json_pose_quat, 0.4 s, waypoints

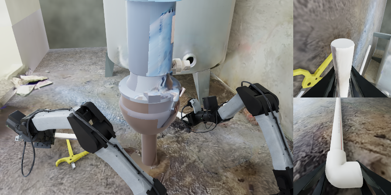R 554 -28 24, 72 51 -48, 56 -83 -3, 55. L 380 625 111, 75 -13 -65, 64 -15 76, 25. Camera -447 335 748, 86 -12 -50, -14 -99 0
{"right": {"position": [0.554, -0.028, 0.024], "rotation": [0.163, -0.825, -0.246, -0.482], "gripper": 0.055}, "left": {"position": [0.380, 0.625, 0.111], "rotation": [0.312, 0.708, 0.571, 0.275], "gripper": 0.025}}

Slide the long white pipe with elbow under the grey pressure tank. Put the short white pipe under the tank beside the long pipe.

{"right": {"position": [0.606, -0.071, 0.050], "rotation": [0.026, -0.853, -0.034, -0.521], "gripper": 0.014}, "left": {"position": [0.482, 0.582, 0.121], "rotation": [0.485, 0.628, 0.530, 0.300], "gripper": 0.000}}
